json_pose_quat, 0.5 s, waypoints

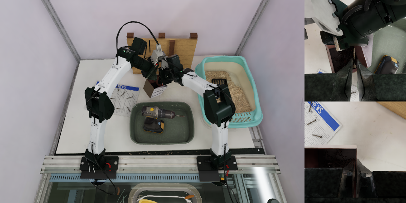R 458 -18 123, 51 56 -65, 55 -80 -26, 3. L 414 5 213, 13 -71 -69, -93 -33 17, 7. Camera -177 -3 949, 51 3 -86, 0 -100 -3
{"right": {"position": [0.458, -0.018, 0.123], "rotation": [0.232, -0.881, -0.219, -0.350], "gripper": 0.003}, "left": {"position": [0.414, 0.005, 0.213], "rotation": [0.286, 0.771, -0.501, 0.269], "gripper": 0.007}}

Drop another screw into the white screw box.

{"right": {"position": [0.458, -0.018, 0.122], "rotation": [0.232, -0.881, -0.218, -0.349], "gripper": 0.000}, "left": {"position": [0.422, 0.069, 0.204], "rotation": [0.269, 0.779, -0.499, 0.268], "gripper": 0.028}}
